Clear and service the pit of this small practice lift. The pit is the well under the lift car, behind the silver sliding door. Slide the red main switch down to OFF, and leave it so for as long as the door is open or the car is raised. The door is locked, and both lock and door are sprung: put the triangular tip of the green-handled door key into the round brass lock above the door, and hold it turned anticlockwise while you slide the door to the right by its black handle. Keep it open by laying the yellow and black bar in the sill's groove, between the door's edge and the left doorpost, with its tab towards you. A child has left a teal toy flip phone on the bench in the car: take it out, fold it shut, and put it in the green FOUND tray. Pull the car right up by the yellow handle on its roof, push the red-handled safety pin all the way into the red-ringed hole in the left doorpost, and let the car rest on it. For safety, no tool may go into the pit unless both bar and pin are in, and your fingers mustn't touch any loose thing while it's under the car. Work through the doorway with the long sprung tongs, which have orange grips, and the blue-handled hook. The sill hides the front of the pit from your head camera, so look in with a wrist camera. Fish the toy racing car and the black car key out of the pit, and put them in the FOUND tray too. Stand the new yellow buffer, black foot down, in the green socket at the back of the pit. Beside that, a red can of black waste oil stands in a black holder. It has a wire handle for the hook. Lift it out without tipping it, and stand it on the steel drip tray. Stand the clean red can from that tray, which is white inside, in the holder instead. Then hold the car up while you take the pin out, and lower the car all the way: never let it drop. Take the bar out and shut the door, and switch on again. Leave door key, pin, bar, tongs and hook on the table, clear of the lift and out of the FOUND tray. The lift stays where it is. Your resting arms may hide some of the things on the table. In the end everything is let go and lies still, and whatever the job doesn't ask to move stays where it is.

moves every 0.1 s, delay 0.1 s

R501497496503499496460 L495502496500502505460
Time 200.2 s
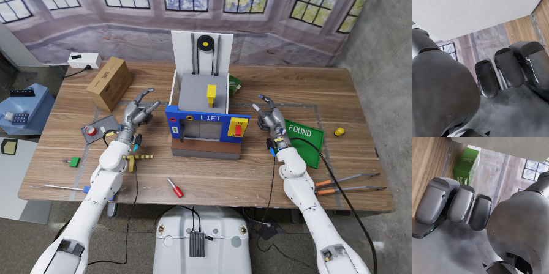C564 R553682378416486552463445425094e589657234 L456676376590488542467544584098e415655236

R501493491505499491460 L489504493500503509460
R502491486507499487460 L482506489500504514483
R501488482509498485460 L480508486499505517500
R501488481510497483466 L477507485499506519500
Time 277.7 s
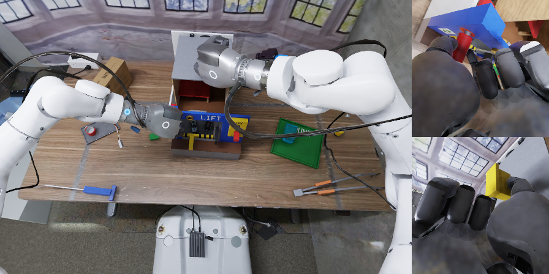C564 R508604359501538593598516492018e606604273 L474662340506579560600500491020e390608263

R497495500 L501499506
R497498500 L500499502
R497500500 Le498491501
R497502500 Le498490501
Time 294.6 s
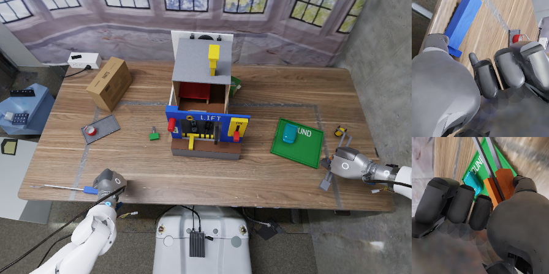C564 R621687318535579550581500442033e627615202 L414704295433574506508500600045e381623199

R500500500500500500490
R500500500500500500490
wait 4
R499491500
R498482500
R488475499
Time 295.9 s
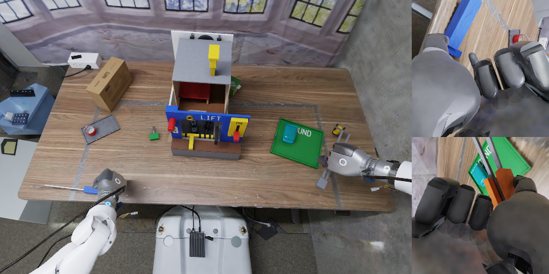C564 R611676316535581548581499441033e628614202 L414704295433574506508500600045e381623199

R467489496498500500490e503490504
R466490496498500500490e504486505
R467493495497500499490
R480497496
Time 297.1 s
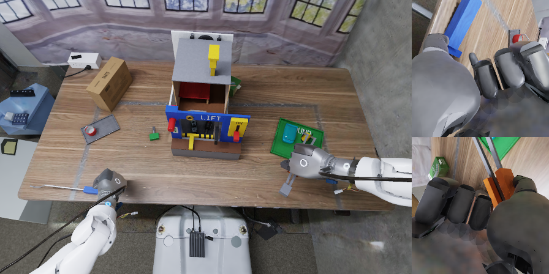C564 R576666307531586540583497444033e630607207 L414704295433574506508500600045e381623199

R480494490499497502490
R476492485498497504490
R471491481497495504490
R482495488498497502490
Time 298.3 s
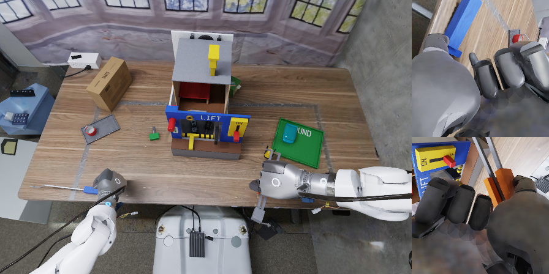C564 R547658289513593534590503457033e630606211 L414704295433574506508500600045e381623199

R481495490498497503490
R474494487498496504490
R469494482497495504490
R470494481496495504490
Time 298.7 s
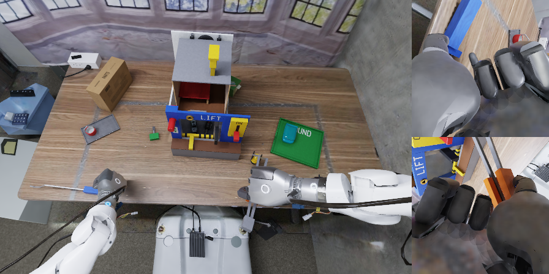C564 R537656284506595531592507462033e630606215 L414704295433574506508500600045e381623199

R470494482496495504490e499499516
R471495484497495504490e499501518
R468493486498494504490
R468493486497494503490
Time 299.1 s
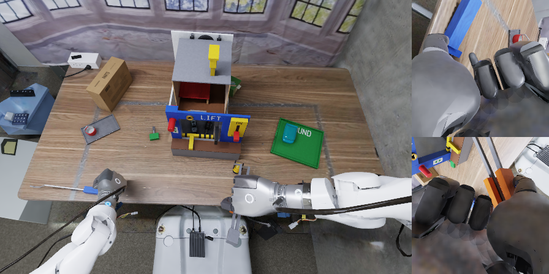C564 R524653277498596526594511468033e629604220 L414704295433574506508500600045e381623199

R473496487497495502490e499486525
R472494498501495500490
R467489507503494498490
R468487508504494498490e475555557
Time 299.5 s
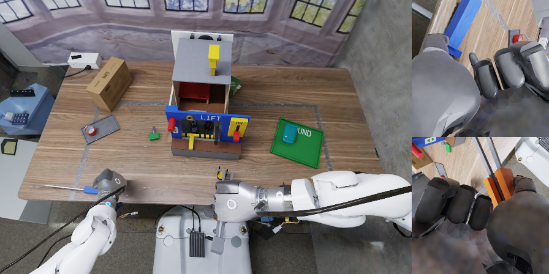C564 R514652274495597523596511473033e628602232 L414704295433574506508500600045e381623199

R466485511506492498490e467543560
R473487516506494497490
R479489518505495496490
R483492515504496497490
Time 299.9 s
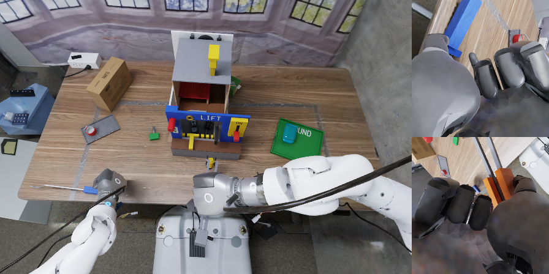C564 R503648279499595530598507482033e618616252 L414704295433574506508500600045e381623199

R489495509503498498490
R492497508503499498490
R493498509502499498490e493490515
R493498508502499498490e495487514
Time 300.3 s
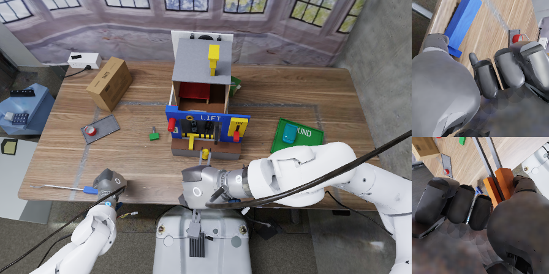C564 R499646282501594534599505485033e611617262 L414704295433574506508500600045e381623199

R496498508502499498490
R495498507502499498490
R495499507
R495499506501499498490e495489510
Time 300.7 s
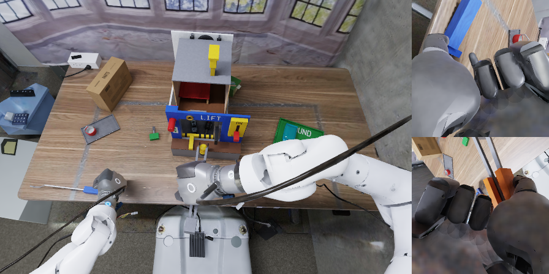C564 R497645285502593536599503487033e609614266 L414704295433574506508500600045e381623199

R497499505e499487508
R499499504
R500500503
R500501502
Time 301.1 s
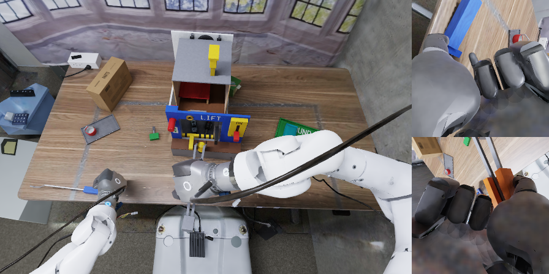C564 R496644286503593537599501488033e608611269 L414704295433574506508500600045e381623199

R500501502
hold
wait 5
R500507511505500500490
R499515522510500500490
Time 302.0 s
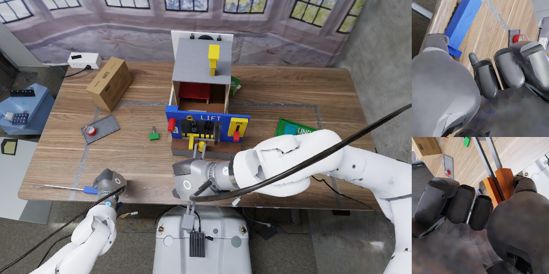C564 R496645288504592539599501487033e608611269 L414704295433574506508500600045e381623199

R499521524509500500490
R499523523507500500490
R500524524506500500490
R501526523505500499490
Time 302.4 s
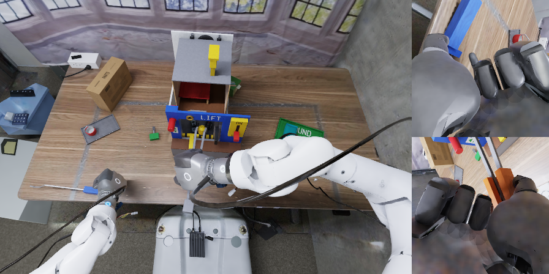C564 R495652299504585552599503487033e607616267 L414704295433574506508500600045e381623199

R502527523503500499490
R502527522502500499490
R502517513
R501517513501500499490
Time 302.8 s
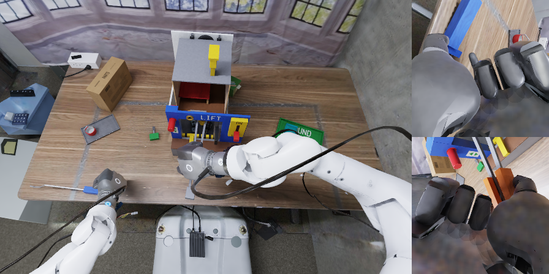C564 R496662309505582557599503487033e606621265 L414704295433574506508500600045e381623199

R501521520502499499490
R504525522502500498490
R504523523
R503522524501501500490
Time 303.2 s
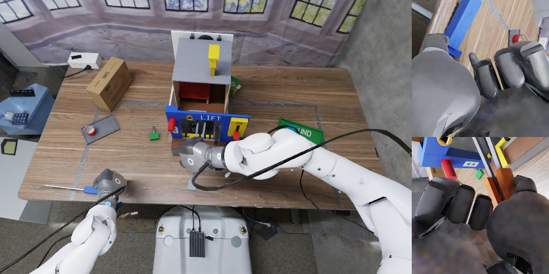C564 R497669318506580560599502488033e604623265 L414704295433574506508500600045e381623199

R503515517
R503514512500501499490
R502513514
R503513514501501500490
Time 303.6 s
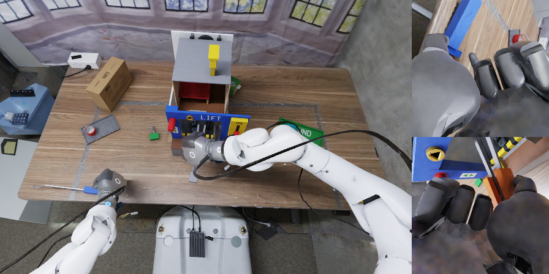C564 R498675326507579561599502486033e603625265 L414704295433574506508500600045e381623199

R502512509
R500513504
R500512502
R500507501
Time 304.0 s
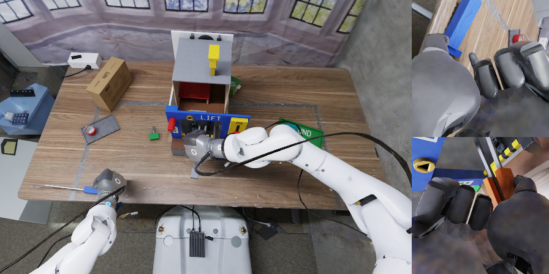C564 R499680330507578562599502486033e602627265 L414704295433574506508500600045e381623199

R500506500
R500507500
R500508499
R500505498
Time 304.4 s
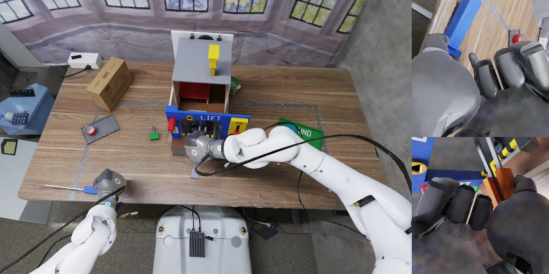C564 R499683330507578562599502486033e602628264 L414704295433574506508500600045e381623199

R499504499
R499505499
R500504499
R500502498
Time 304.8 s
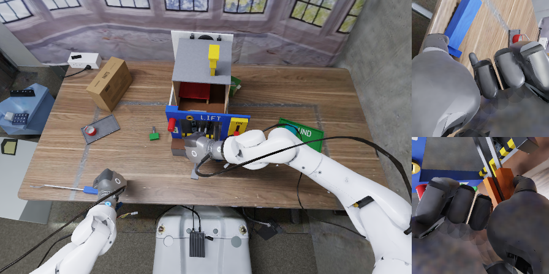C564 R499684330508578562599502485033e602628264 L414704295433574506508500600045e381623199

hold
hold
R499501499500500500514
R499501499500500500510
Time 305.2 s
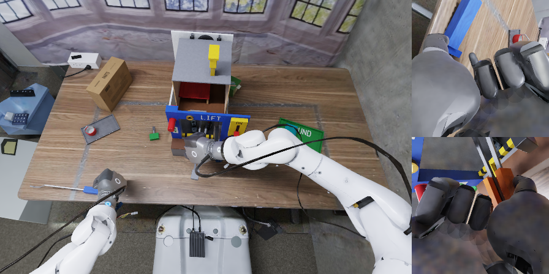C564 R499685330507578562599502485034e602628264 L414704295433574506508500600045e381623199

hold
hold
hold
hold
